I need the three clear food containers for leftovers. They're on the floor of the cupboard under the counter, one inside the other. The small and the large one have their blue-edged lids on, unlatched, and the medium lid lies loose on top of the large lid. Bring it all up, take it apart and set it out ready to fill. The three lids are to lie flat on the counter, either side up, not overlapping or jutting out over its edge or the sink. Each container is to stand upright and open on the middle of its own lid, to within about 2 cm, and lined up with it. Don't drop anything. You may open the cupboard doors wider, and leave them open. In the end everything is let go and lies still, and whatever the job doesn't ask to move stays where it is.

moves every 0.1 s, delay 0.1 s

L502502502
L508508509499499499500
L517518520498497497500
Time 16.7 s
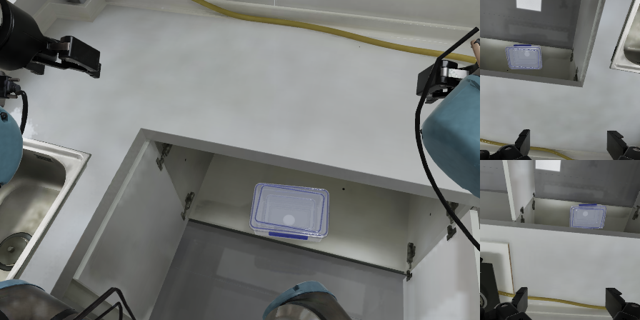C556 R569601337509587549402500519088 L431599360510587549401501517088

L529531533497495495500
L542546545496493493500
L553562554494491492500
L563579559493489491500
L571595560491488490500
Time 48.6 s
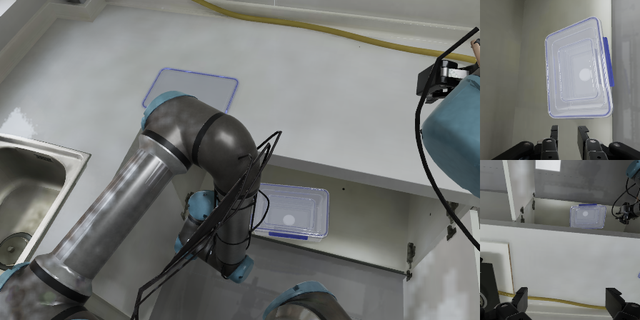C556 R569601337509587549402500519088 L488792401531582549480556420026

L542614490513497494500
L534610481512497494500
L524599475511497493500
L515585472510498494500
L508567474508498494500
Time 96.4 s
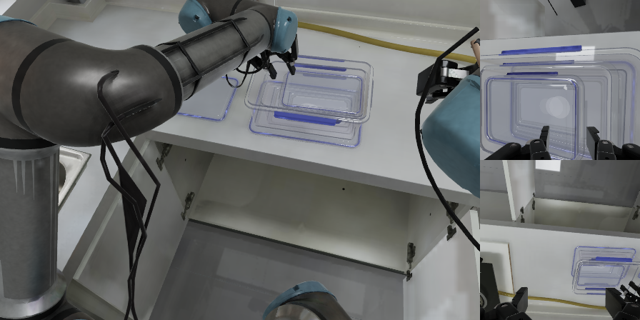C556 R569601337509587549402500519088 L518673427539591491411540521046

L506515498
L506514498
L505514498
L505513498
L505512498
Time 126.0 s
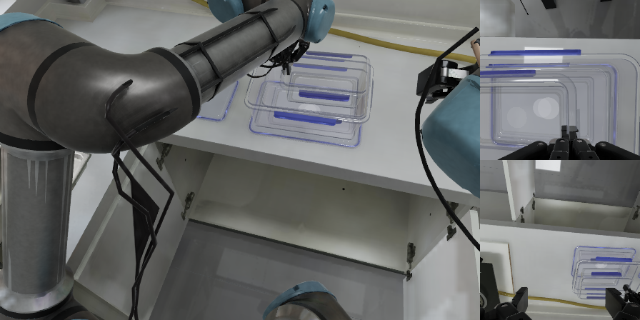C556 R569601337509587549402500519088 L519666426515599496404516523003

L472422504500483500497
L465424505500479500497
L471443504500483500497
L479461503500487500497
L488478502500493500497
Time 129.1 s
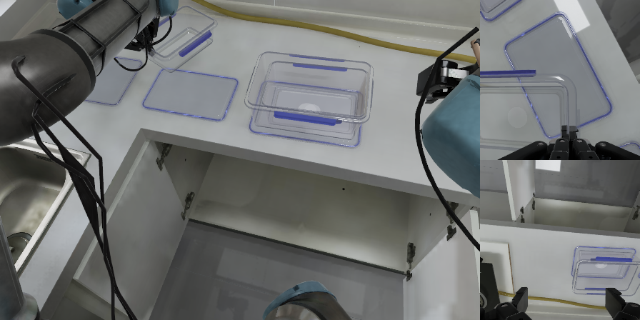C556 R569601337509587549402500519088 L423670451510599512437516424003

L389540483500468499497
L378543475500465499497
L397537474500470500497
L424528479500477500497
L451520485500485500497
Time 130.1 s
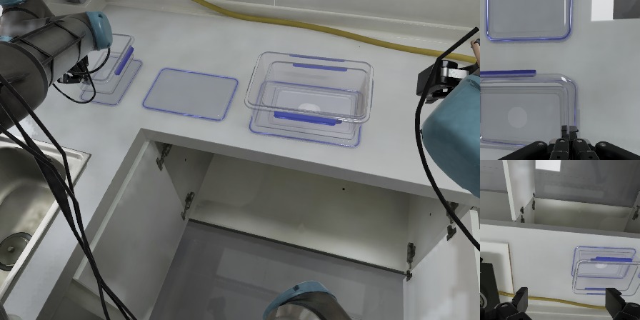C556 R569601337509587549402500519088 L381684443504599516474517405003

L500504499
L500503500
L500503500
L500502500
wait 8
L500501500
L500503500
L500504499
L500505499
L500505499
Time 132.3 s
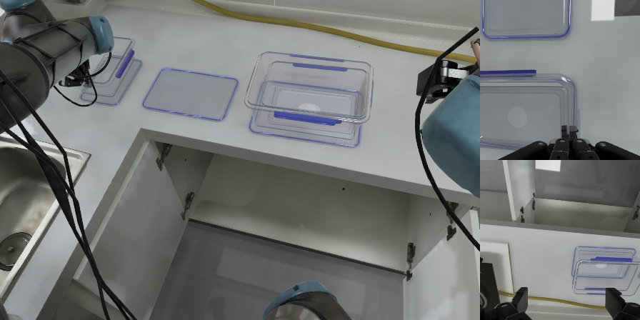C556 R569601337509587549402500519088 L381686443504599516474516405003

L500505499499501500497
L500505499
L500505499
L500505499
L500504500
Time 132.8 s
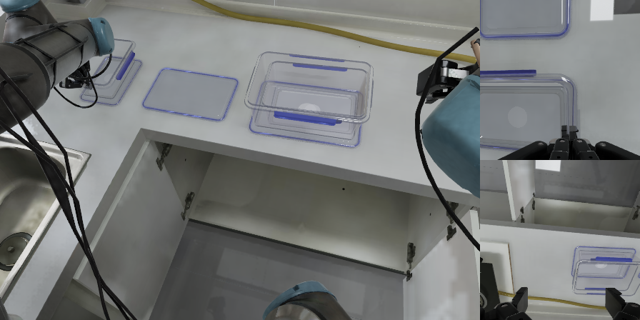C556 R569601337509587549402500519088 L381688443504599515473516405003

L500503500
hold
hold
hold
hold
L500500500500500500516
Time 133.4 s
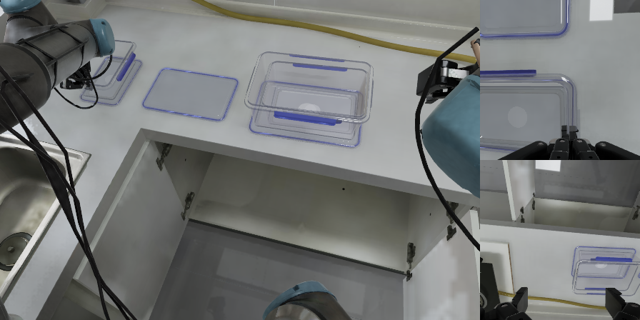C556 R569601337509587549402500519088 L381689443504599515473516405003

L500500500500500500516
L500500500500500500516
L500500500500500500516
L500500500500500500508
hold
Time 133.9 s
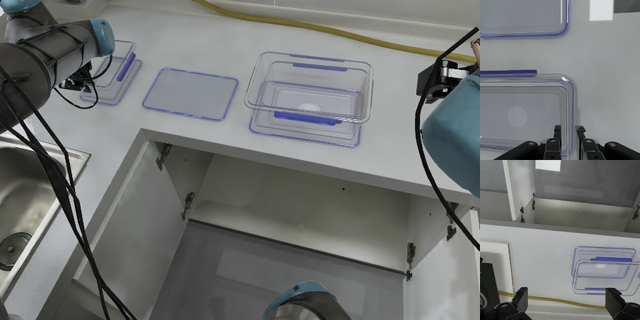C556 R569601337509587549402500519088 L381689443504599515473516405019

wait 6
L500487498
L499475496
L499463494
L498453493
L499462494
L499472496
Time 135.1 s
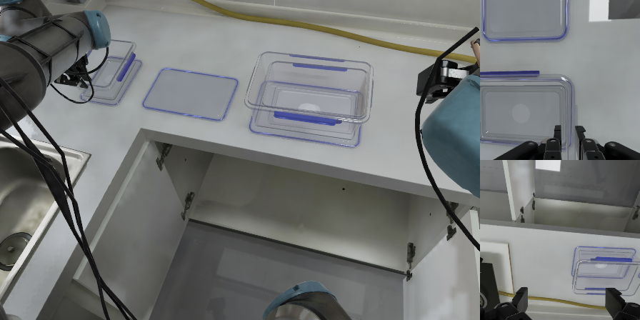C556 R569601337509587549402500519088 L381682442504599515473515405019

L499483497
L500490498
L500494499
L500496499
L500497500
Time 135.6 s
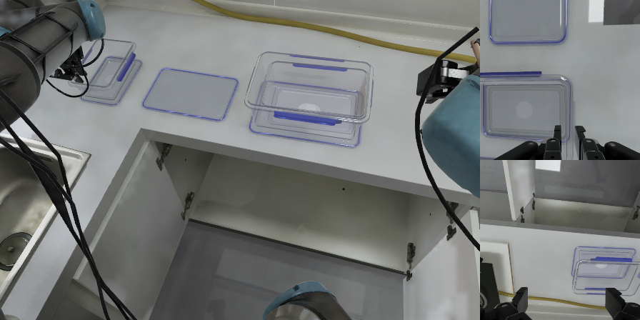C556 R569601337509587549402500519088 L380677441504599515473515405019

L500498500
L500498500
L500498500
L500498500
L500498500
L500498500
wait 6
L509500502500503500500
L532499508500511500500
L567498515499523500500
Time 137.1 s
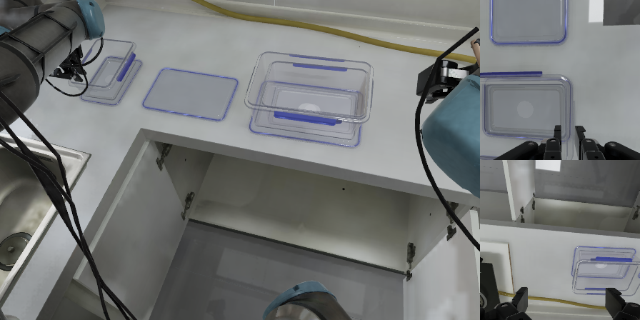C556 R569601337509587549402500519088 L381676441504599515473516405019

L610497521499538500500
L650495523499552501500
L628497517499545501500
L653497511499553501500
L614498505499539500500
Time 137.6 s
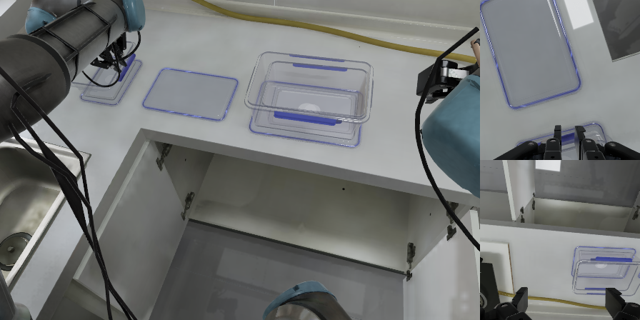C556 R569601337509587549402500519088 L416674447509599511436515425019

L641497498499549500500
L608498496499537500500
L636497486499547500500
L605499487500536500500
L629497477500545500500
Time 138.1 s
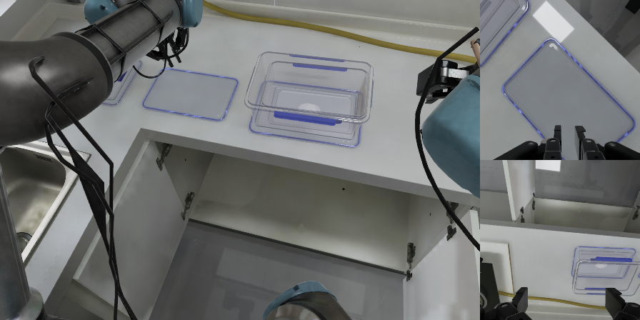C556 R569601337509587549402500519088 L453673445513599506409514460019

L599499480500535500500
L616498471500542500500
L622497463500544499500
L598498469500535499500
L592498467500533499500
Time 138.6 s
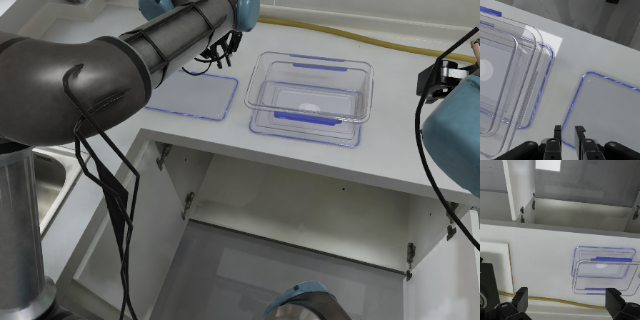C556 R569601337509587549402500519088 L487671437515599500401515501019

L570499472500526499500
L549500480499518500500
L531501487499512500500
L517502493499506500500
L508503496500503500500
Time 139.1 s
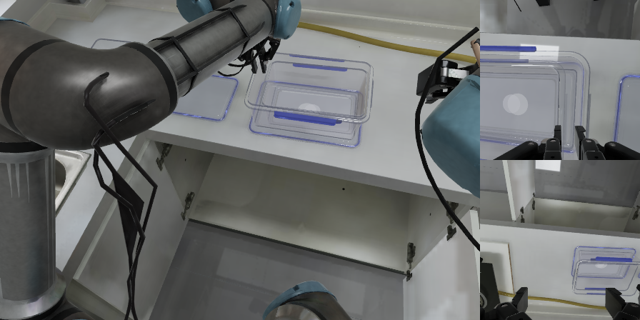C556 R569601337509587549402500519088 L503670431515599497404516522019

L504503498
L502503499
L501503499
L501502499
L501502499
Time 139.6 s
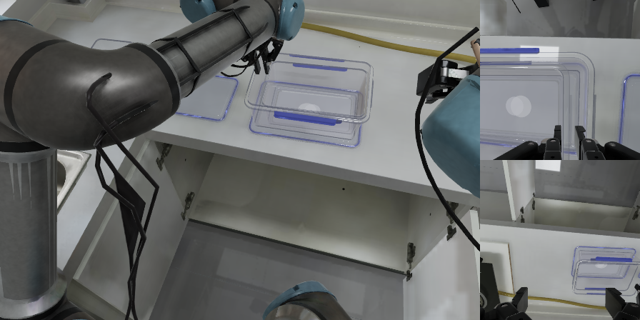C556 R569601337509587549402500519088 L504671430515599497404516523019

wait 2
L501506499
L502510499
L502513499
L503515500
L502516500
L502516500
L502514500
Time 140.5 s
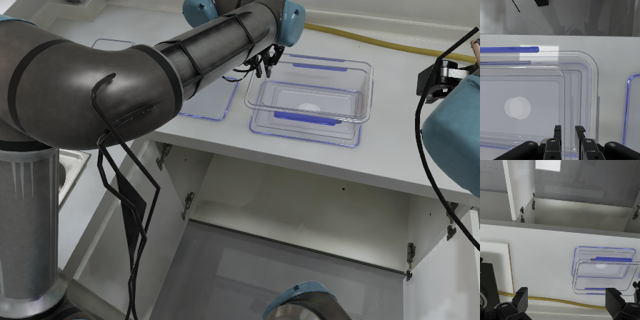C556 R569601337509587549402500519088 L505674430515599497404516523019

L502513499499500501500
L502512499
L502512499
L501511500
L501510500
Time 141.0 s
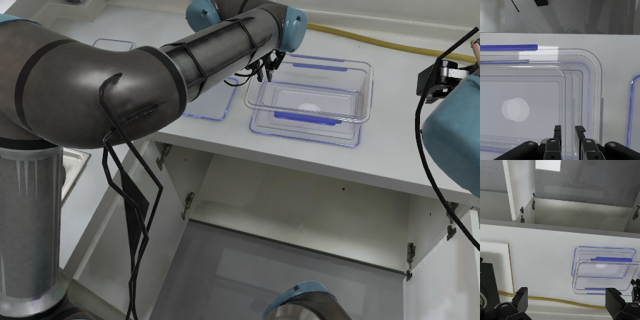C556 R569601337509587549402500519088 L506678430515599496404515523019

L501509500
L501508500
L501508500
L500507500
L500507500
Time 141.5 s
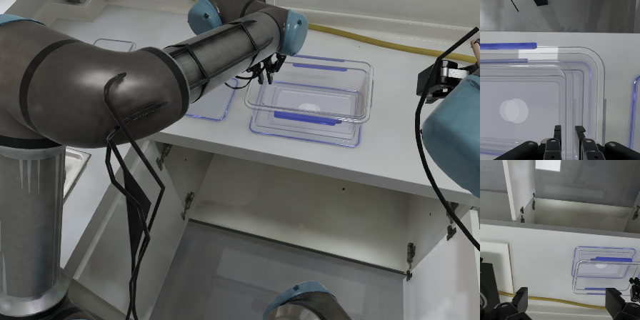C556 R569601337509587549402500519088 L506680430515599496404515523019

L500507500
L500506500
L501506499
L501506499
L501506499
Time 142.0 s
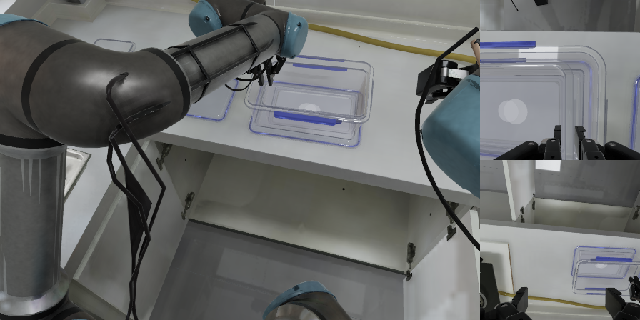C556 R569601337509587549402500519088 L506681430515599496404515523019

L500507500
L500507500
L500506500
L500505500
L500504500
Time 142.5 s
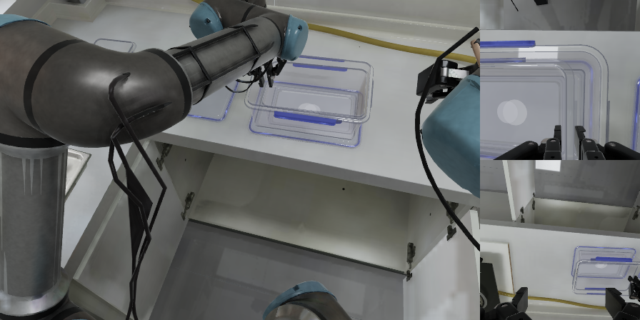C556 R569601337509587549402500519088 L506682430515599496404515523019

L500503500
L500503500
hold
hold
hold
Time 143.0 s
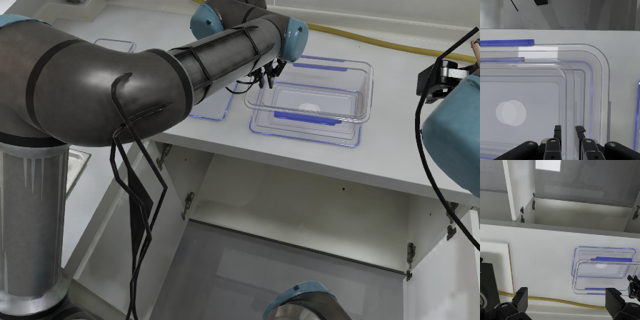C556 R569601337509587549402500519088 L507683430515599496404515523019

hold
hold
L500499500500501500481
L500499500500501500481
L500499500500501500481
hold
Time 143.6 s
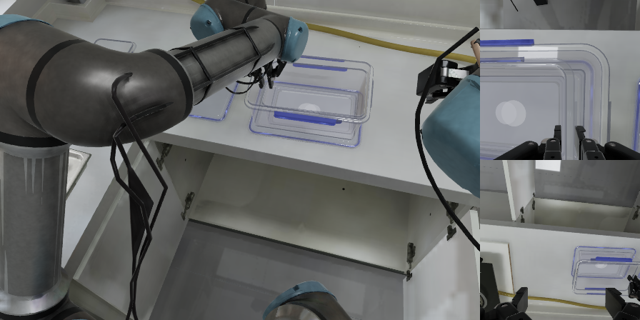C556 R569601337509587549402500519088 L507683430515599496404515524008

L500499500500500500492
hold
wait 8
L500478500
L500457500
L500437500
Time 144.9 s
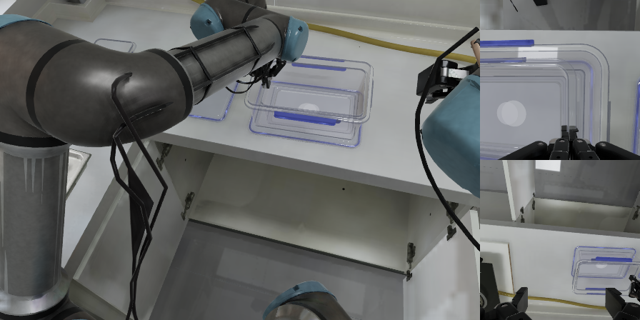C556 R569601337509587549402500519088 L507681430514599496404515523003

L500423500
L500416500
L500413500
L499432499
L499453499
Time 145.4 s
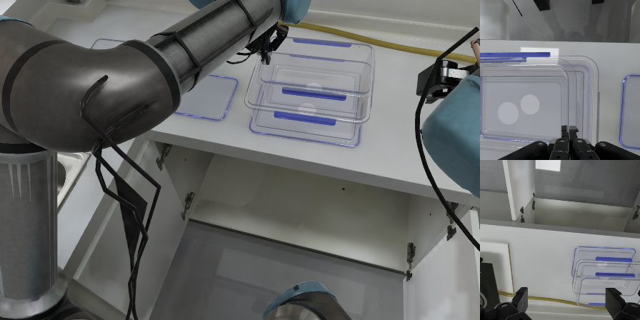C556 R569601337509587549402500519088 L507658430514599496404515523003

L499473499
L499486499
L500493500
L500497500
hold
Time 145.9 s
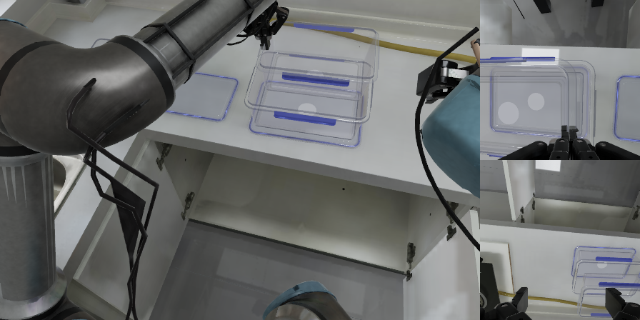C556 R569601337509587549402500519088 L507651430514599496404515523003

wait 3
L489502506
L461502522
L419502542500501500497
L371503559500502500497
L385504551
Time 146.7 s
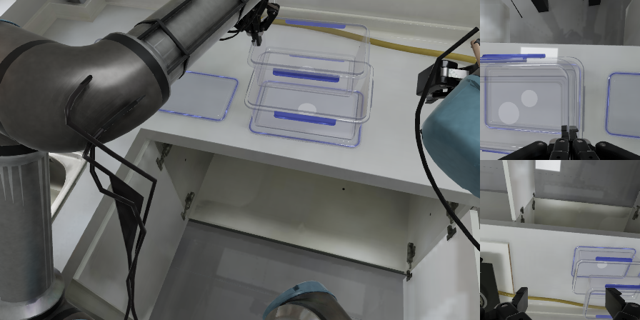C556 R569601337509587549402500519088 L495650436515599496404515524003

L354505553
L389504537
L362505536500502500497
L395505525
L374505523
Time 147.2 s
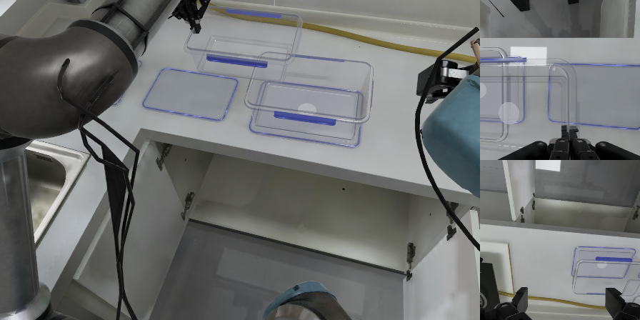C556 R569601337509587549402500519088 L457651450515599496405515526003

L371506517
L397505512
L414505507
L444504504
L466504502
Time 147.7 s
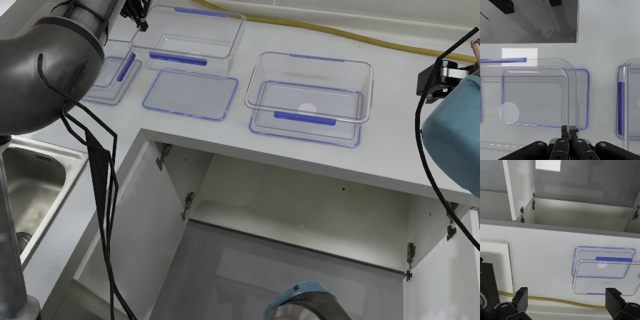C556 R569601337509587549402500519088 L426652455515599496405515527003

L481503501
L491503500
L495503500
L498503500
L498503500
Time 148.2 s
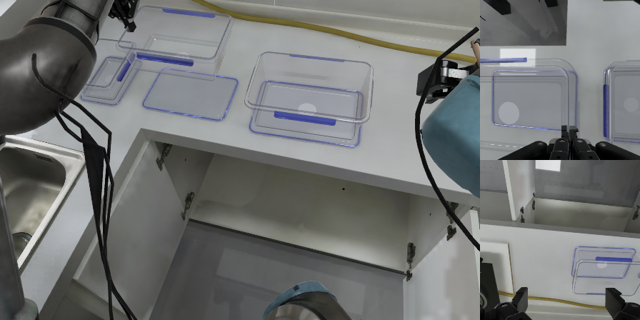C556 R569601337509587549402500519088 L422652455515599496405515527003

L499503500
L499503500
L499502500
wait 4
L500506500
L500512500
L500518500
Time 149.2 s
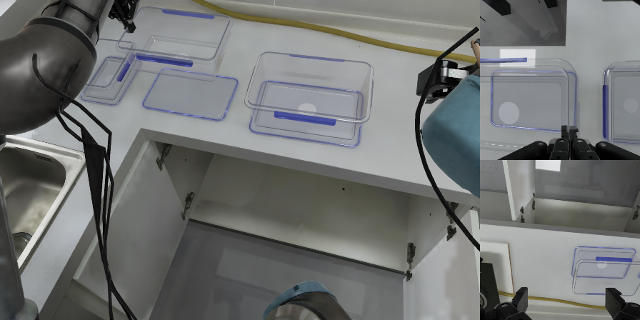C556 R569601337509587549402500519088 L421652456515599496405515527003

L500523500
L500525500
L501525500
L501525500499501500497
L501525500
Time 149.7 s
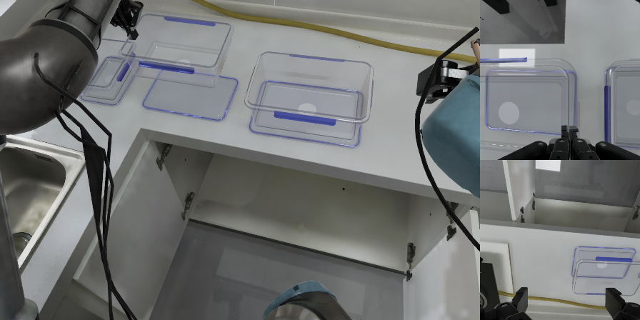C556 R569601337509587549402500519088 L421659456515599496405515527003

L501525500
L501525500
L501526500
L501526500
L501525500
